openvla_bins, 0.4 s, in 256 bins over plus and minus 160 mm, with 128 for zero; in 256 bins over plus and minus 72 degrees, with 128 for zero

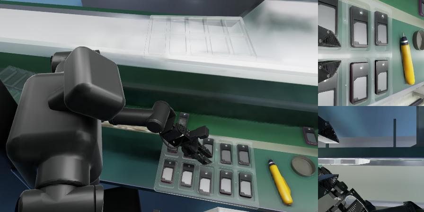R -10 442 962, 17 -72 67, -1 -68 -73, 61. L 230 245 1082, 71 56 43, -18 73 -66, 28. Camera 1016, -1 -68 -73

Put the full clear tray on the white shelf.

128 128 128 128 128 128 141 127 142 141 128 128 128 54
